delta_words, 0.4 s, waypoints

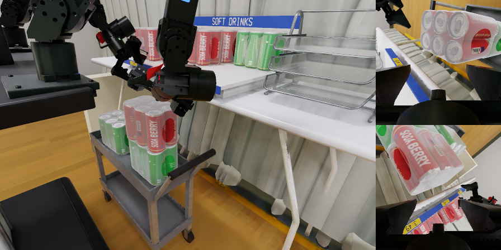R -81 185 549, -26 44 86, -85 -52 1, 86. L -185 158 725, 57 62 -53, -55 77 32, 86. Camera 205, 1 45 89, 100 -2 0

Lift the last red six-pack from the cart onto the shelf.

R down 1 tipaway 1 tipright 1 L left 4 down 10 near 20 tipnear 7 cw 2 tipleft 3
